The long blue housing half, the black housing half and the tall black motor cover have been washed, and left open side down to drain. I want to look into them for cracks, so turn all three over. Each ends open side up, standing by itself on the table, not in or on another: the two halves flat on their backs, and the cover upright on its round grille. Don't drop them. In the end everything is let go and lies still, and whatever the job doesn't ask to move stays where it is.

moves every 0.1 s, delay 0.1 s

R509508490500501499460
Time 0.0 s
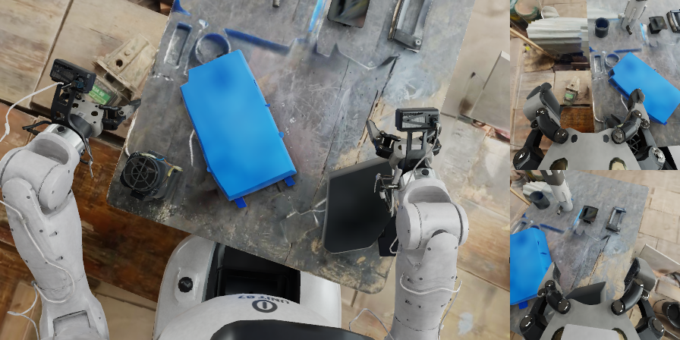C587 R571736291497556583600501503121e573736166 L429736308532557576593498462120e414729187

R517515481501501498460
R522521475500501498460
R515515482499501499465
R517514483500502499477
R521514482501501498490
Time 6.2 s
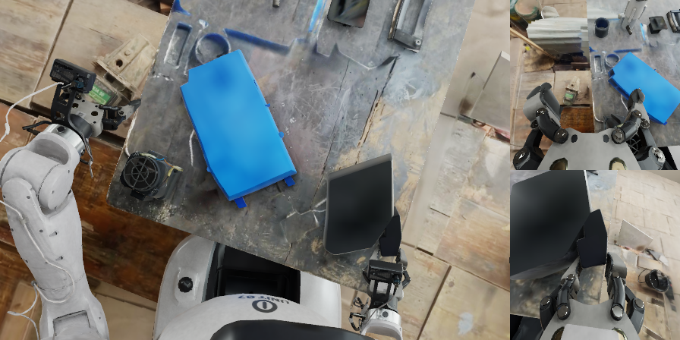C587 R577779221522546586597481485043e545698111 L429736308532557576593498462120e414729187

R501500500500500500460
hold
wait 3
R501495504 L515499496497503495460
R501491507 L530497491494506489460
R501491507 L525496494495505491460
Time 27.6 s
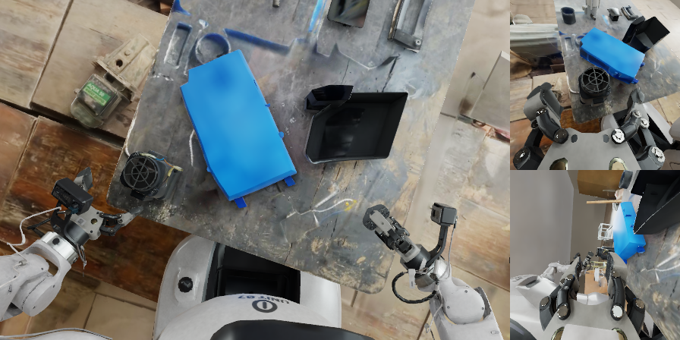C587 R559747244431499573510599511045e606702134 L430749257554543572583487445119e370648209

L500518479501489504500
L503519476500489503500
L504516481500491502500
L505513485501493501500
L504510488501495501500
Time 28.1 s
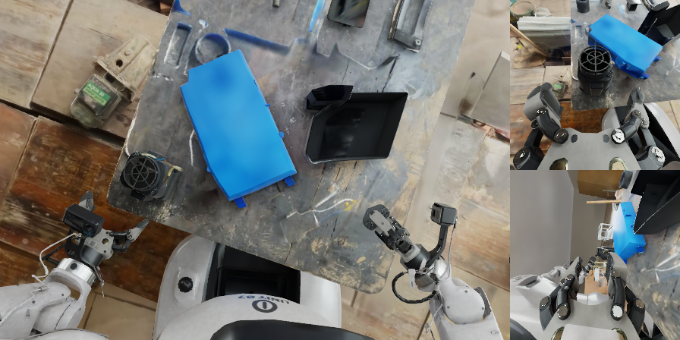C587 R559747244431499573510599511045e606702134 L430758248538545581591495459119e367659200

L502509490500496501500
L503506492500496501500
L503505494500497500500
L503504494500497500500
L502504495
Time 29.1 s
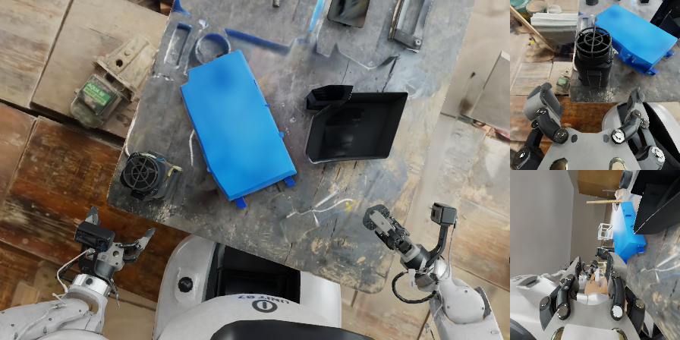C587 R559747244431499573510599511045e606702134 L430764242529545584595500468119e366670190

L503499500
L503499500
L502498500
L502498500
L502498500
L503498500
L503498500
L502498500
L502498500
L503498500
L503498500
L503498500
L502498500
L502498500
L502499500
L502499500
L502499500
L502498500
L502498500
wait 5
L499504507501505500500
L498509515503511499500
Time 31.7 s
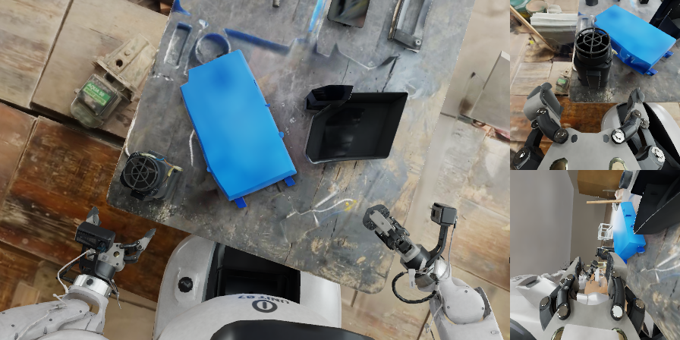C587 R559747244431499573510599511045e606702134 L431764242530545584594499467119e366671190

L499512525504511499500
L502514529504507500500
L503508520503503500500
L504506517
L508507516
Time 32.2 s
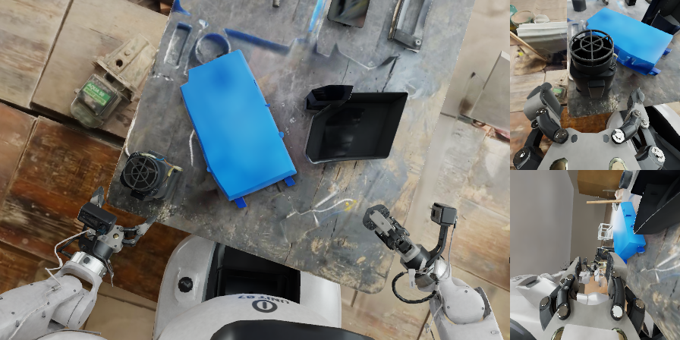C587 R559747244431499573510599511045e606702134 L432769251542541581589499455119e367675189

L508506518
L506505515
L505504512
L504503510
L504503508
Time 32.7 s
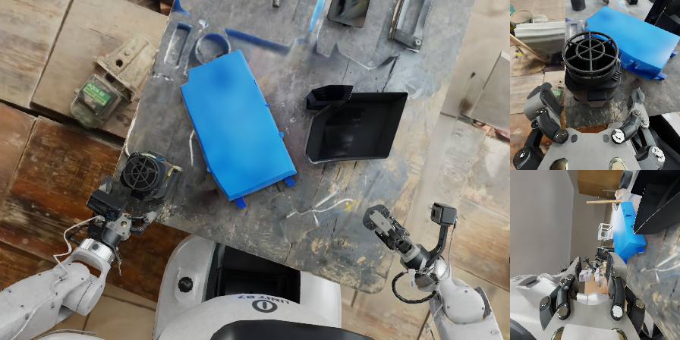C587 R559747244431499573510599511045e606702134 L435773258542541581589499455119e368680187

L503502508
L503502507
L503503507
L503503506
L502501504500501500460
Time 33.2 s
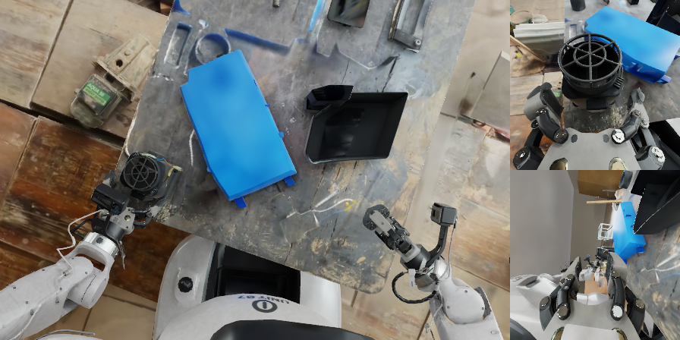C587 R559747244431499573510599511045e606702134 L436774261542541581589499455119e369683187

L501500502500501500460
L500500501500500500460
L500500501500500500460
L500500501500500500460
L500500501500500500460
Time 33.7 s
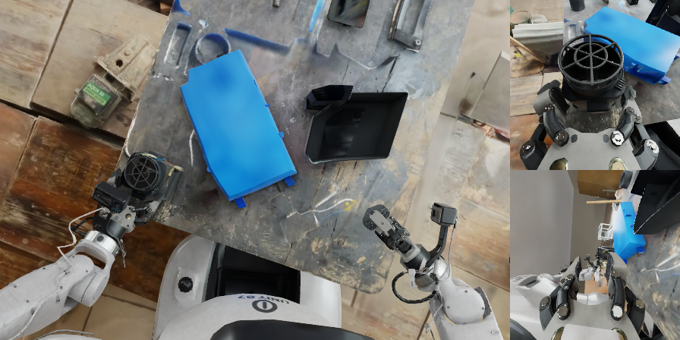C587 R559747244431499573510599511045e606702135 L437774261542541581589499454098e369683187

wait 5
R487499506499493500500 L500494500
R474499513499485501500 L500488500
R469496518500482502500 L503479500500500498490
R470497519499483501500 L505475500499501496490
R470497519499483501500 L512475501497501492490
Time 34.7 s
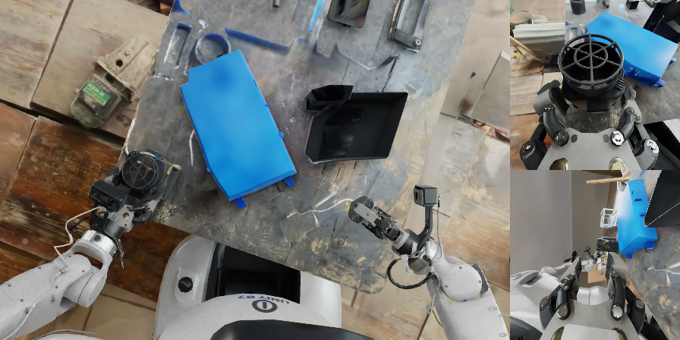C587 R549747248418499558506599509045e609707145 L437769262542541581589497455098e368679189

R470496519499483502500 L517477502495501488490
R470496520500483502500 L521479504494501484490
R469495520500483502500 L522481505493501482490
R482495514500490502500 L523481506493501482490
R495496508501497501500 L523481506494501482490
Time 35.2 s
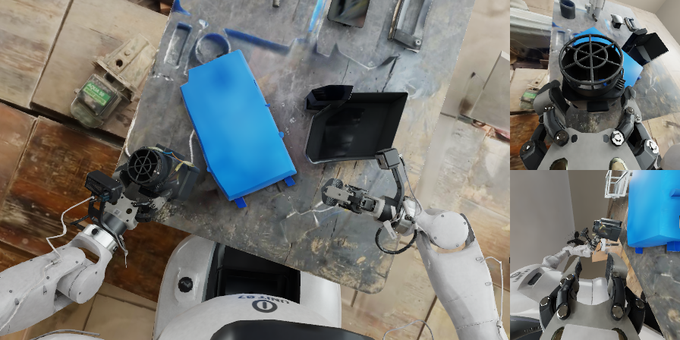C587 R534747256405498531501600507045e607717163 L446759263553538576584469456098e367674192

L523482506494501482490
L523483506493500482490
L524483506493500482490
L524482506494501482490
L524482506494501482490
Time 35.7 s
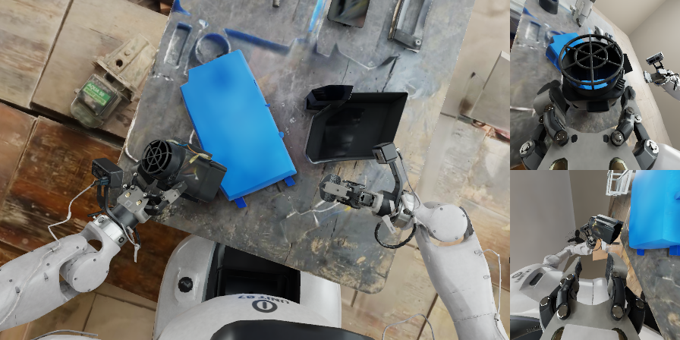C587 R534746257405498530500600508045e606719166 L456752265564530571571441461098e367676192

L523484507493500482490
L523484506493500482490
L524483506494500482490
L524484506493500481490e510526491
L524485505493501481490
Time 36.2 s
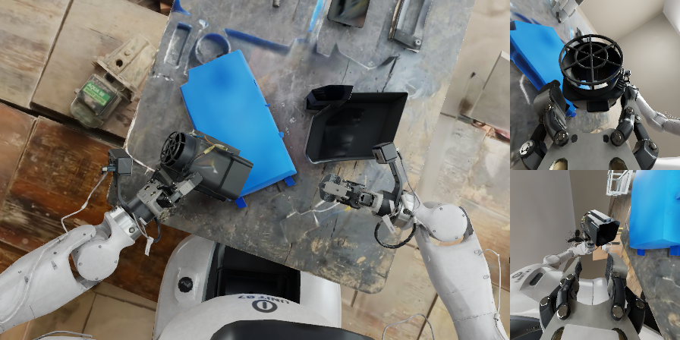C587 R534746257405498530500600508045e606719166 L469743268573515567544415471098e370687189

L523484505493500482490
L524484505493500482490
L524486504494501483490
L520489504495500486490
L516490503496500489490
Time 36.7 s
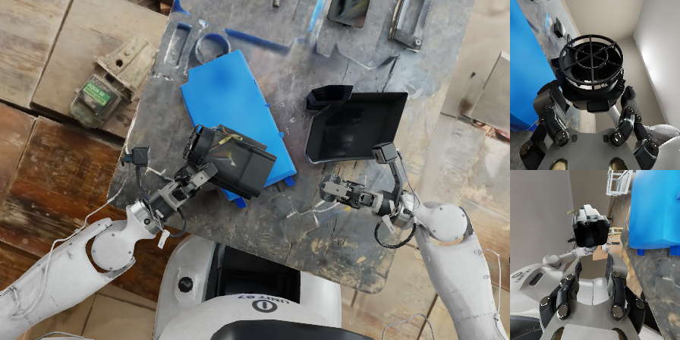C587 R534746257405498530500600508045e606719166 L479737270576502565517403482098e376698187

L509493501498500493490
L507495501498500494490
L508496501498500494490
L509494501498501494490
L508495501498501495490
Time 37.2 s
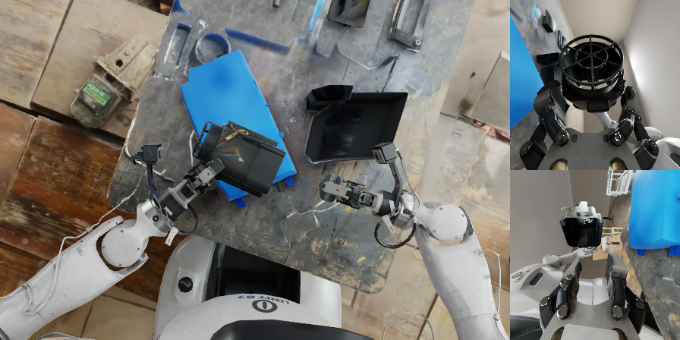C587 R534746257405498530500600508045e606719166 L485734271575495565503401488098e380704186

L507495501498500495490
L507495500498500495490
L507495500499500495490
L505497500499500497490
L502499500
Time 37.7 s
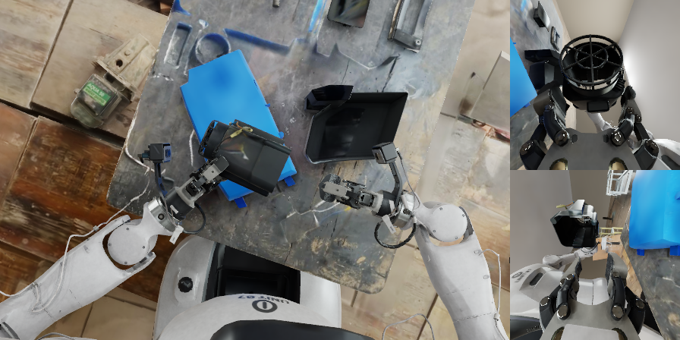C587 R534746257405498530500600508045e606719166 L488732271575491565495400492098e382707186

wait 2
L501498500
L501498500
Le502502496
Le502502496
hold
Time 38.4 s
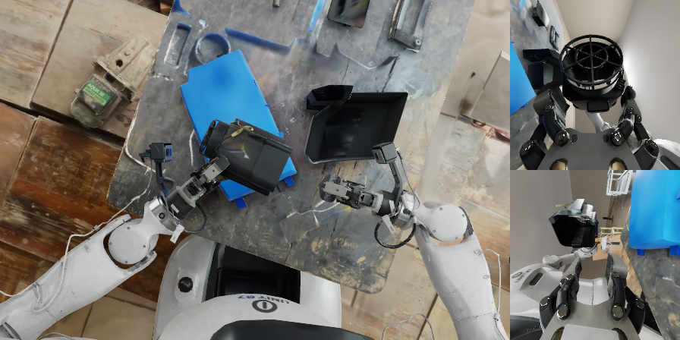C587 R534746257405498530500600508045e606719166 L488732272575491565495400492098e382707186

hold
hold
R486500505
R472500511
R472498510
R472497510501500500500
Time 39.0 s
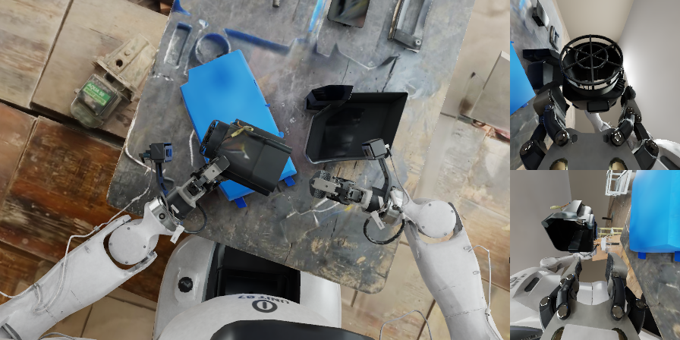C587 R527747260405498530501600507045e603721168 L488732272575491565494400492098e383708186

R472499511
R476497508
R481498507
R483499506
R484499505
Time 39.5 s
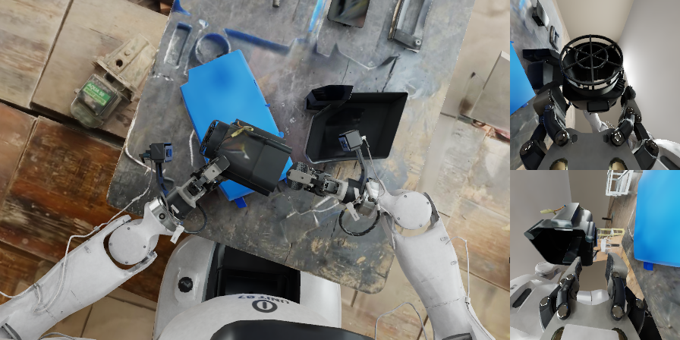C587 R515746264405499530501600508045e598726172 L488732272575491565494400492098e383708186

R488499505
R490500504
R492500503
R493500503
R493500503
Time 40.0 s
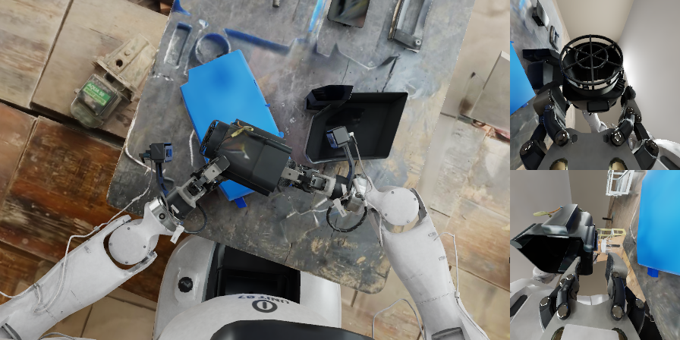C587 R510746265405498530501600508045e595728174 L488732272575491565494400492098e383708186

R493500503
R494500502
R497500502500500499460
R499500501500500499460
R500499501500500500469
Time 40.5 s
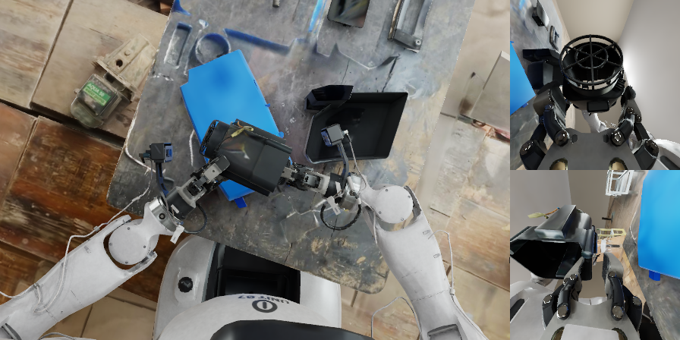C587 R507746266405499530502600508022e593729175 L488732272575491565494400492098e383708186

R500500500500500500489
hold
hold
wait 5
L500500500501500500522
L500500500501500500522
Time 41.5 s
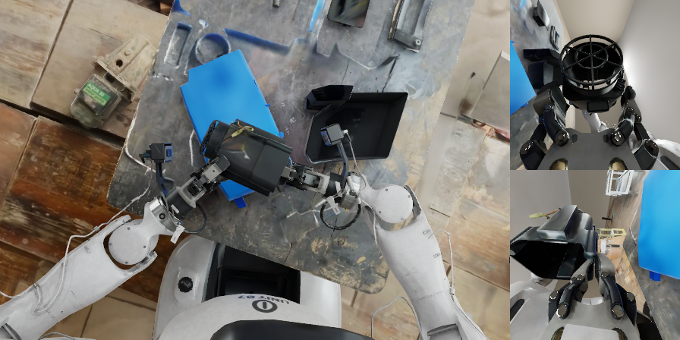C587 R507746267404499530501600509003e593729176 L488732272575491565495400492099e383708185

L500501500500500500519
L500503500
R500498500 L500503500
L499503500
L499503500
L488505491
L477506481
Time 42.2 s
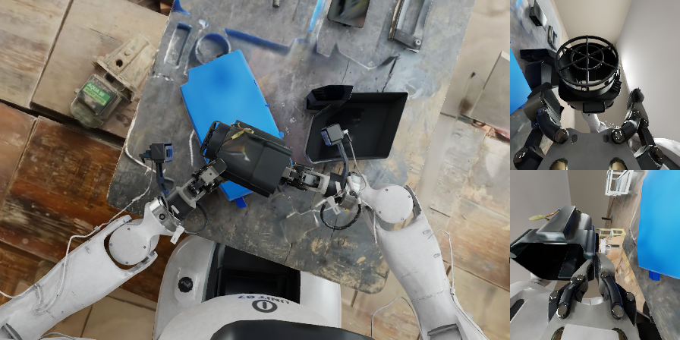C587 R507746266405499530502600508002e593728175 L488731271575489565493401491118e382707185

L471510476
L483508485
R514499494498500495499 L486508489501500503500
R527498488496500490499 L483505488504500504500
R532496487496500489499 L481508487503500505500
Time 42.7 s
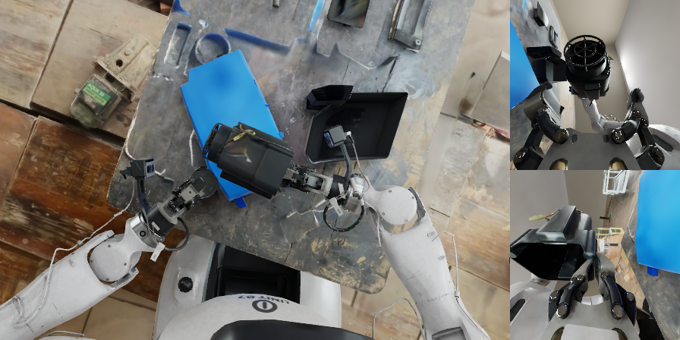C587 R511746265405504529506600506002e596726174 L478732263575488565494401488118e376699182

R531496486496499488499 L486508493505500507500
R533497485496499487499 L490507499509500508500e500499493
R530497487496499489499 L492505502509499508500e502502492
R530498486496499488499 L493506503509499508460
R532498486496499486499 L493505504511499509460
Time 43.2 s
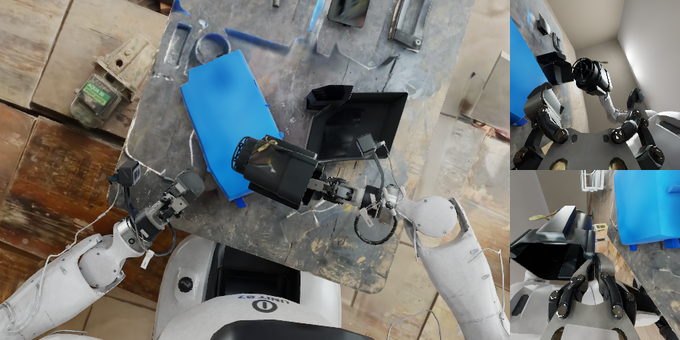C587 R526745258408526527527596497002e611714168 L473733260577487562504404474113e375695180

R527497489496499489499 L494505504509499508460
R528498488496499488499e515476493 L494504504510499508463
R532500487495499486499e517471493 L493505505512500510475
R525499491497499489499 L494505505509499507488
R525500490496499488499 L494504505510499508500
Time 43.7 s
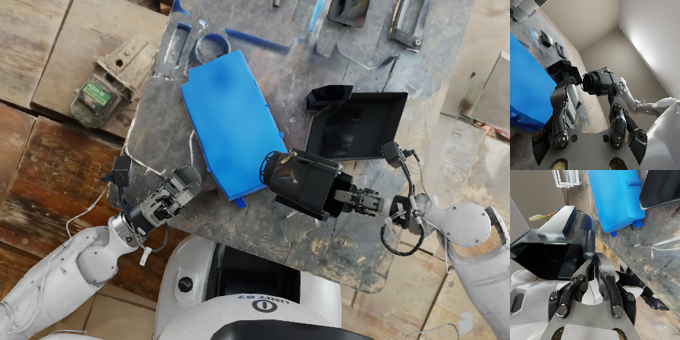C587 R541744252416548523547588491002e620700164 L471733261579485559517412455052e376696179

R531501488494499485499 L493503505513499510500
R523500492496499489499 L493504506508499507500
R522501492496499489499 L494505505508499507500
R528503489494498485499 L493504505513499510500
R534504490494498482499e508470505 L491503508516499512500
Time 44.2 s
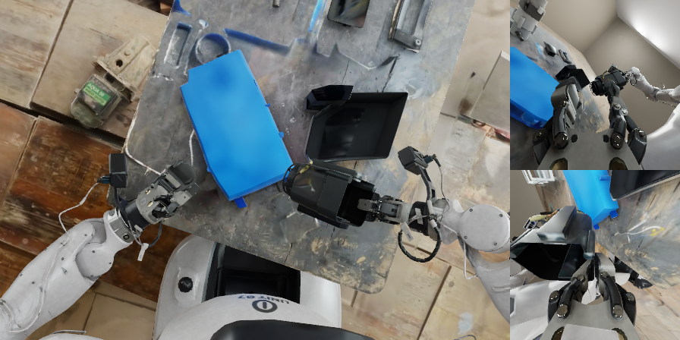C587 R554744247428567516565574484002e626685165 L469733262582484555527426439051e376698178

R532504491494499483499e505476505 L491504507516499512500
R529506492494499483499 L491504507515499511500
R528507492493498482499 L491503508515498511500
R528508494493498482499 L491503508516498511500
R528511494493498481499e494547499 L492502508516499511500
